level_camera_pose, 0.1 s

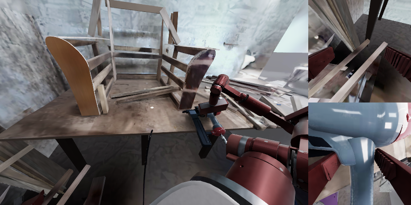R 450 447 581, 39 84 37, 92 -39 -9, 56. L -653 797 183, -44 66 61, 83 2 56, 92. Base. Head -36 33. Camera 508, 3 53 85, 100 -6 0
R612612395539584537592461491056 L337699296456566561583502556092 B500500500 E500500

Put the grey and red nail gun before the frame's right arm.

R615612397538584538592461494014 L337699296457566561583502556092
